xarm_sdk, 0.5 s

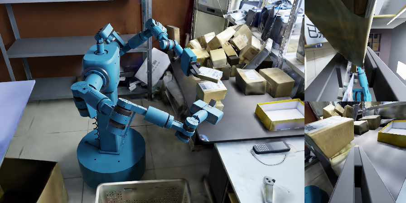R 701 -386 179, 43 86 -28, 86 -49 -17, 0. L 609 -220 275, 47 -86 -21, 8 -19 98, 22. Camera 501 -1558 992, -9 82 -56, 99 11 0
right.set_servo_cartesian([700.9, -385.9, 178.8, -148.0, -70.8, 29.9])
right.set_gripper_position(0)
left.set_servo_cartesian([609.2, -220.1, 274.7, 102.1, -1.2, 28.7])
left.set_gripper_position(258)

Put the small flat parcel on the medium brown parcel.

right.set_servo_cartesian([700.7, -385.9, 178.8, -148.1, -70.9, 30.0])
left.set_servo_cartesian([614.6, -235.3, 249.3, 102.3, -1.4, 29.4])
left.set_gripper_position(0)
